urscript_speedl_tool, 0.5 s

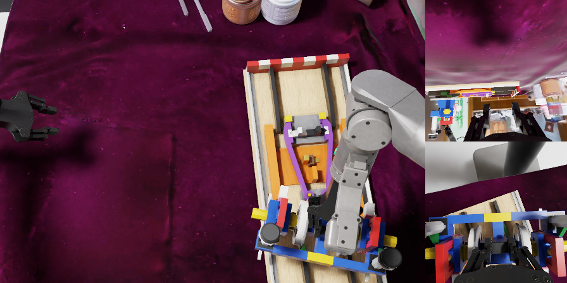R 193 947 153, -10 87 -49, -98 0 21, 24. L -299 969 362, 70 70 11, -16 0 99, 33. Camera 1113, 0 95 32, 100 0 0

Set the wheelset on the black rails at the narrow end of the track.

speedl(in_tool([0.010, -0.042, 0.035, 0.22, 0.01, -0.39]), a=5) # right
rq_move(255) # right
speedl(in_tool([0.000, 0.000, 0.000, 0.00, 0.00, 0.00]), a=5) # left
rq_move(136) # left
